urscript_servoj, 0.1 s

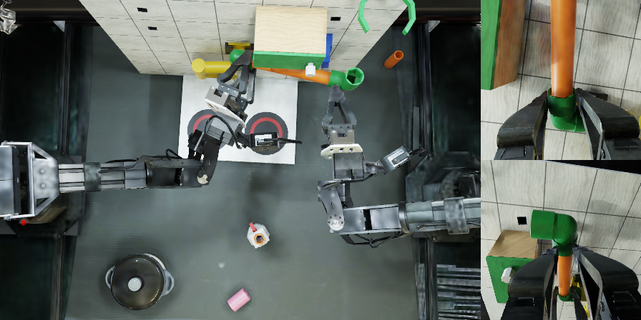R joints 7 0 33 -84 96 -154, 175 -156 278, 100 0 -3, -3 -15 -99, 14. L joints 6 19 19 -67 -68 125, 242 -8 254, 89 -45 5, -5 -21 -98, 27. Camera -2 0 949, 9 1 -100, 1 -100 -1
servoj([0.1219, -0.0058, 0.5811, -1.4584, 1.6673, -2.6906]) # right
rq_move(202) # right
servoj([0.1042, 0.3252, 0.3346, -1.1634, -1.1838, 2.1862]) # left
rq_move(153) # left

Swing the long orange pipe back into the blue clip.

servoj([0.0837, -0.0557, 0.6247, -1.4883, 1.6116, -2.6941]) # right
rq_move(204) # right
servoj([0.1074, 0.3270, 0.3366, -1.1656, -1.1764, 2.1856]) # left
rq_move(255) # left
